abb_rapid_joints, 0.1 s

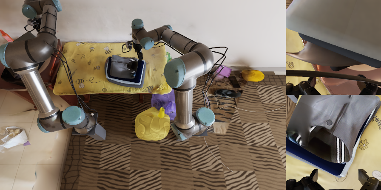R joints 118 -64 87 -113 -90 99, 515 19 203, 1 1 -100, 95 31 1, 88. L joints 104 -51 55 -87 -77 34, 653 763 264, -18 19 -96, 37 92 11, 87. Camera -277 -23 1168, 42 0 -91, 1 -100 0
T_ROB_R: MoveAbsJ [117.6,-64.0,86.5,-112.9,-89.9,99.4], vmax, fine, tool0;
T_ROB_R: g_MoveTo 87.6;
T_ROB_L: MoveAbsJ [104.1,-50.7,55.3,-86.6,-76.7,34.2], vmax, fine, tool0;
T_ROB_L: g_MoveTo 87.2;

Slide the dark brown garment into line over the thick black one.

T_ROB_R: g_MoveTo 87.2;
T_ROB_L: MoveAbsJ [104.3,-48.8,54.8,-86.2,-76.8,34.4], vmax, fine, tool0;
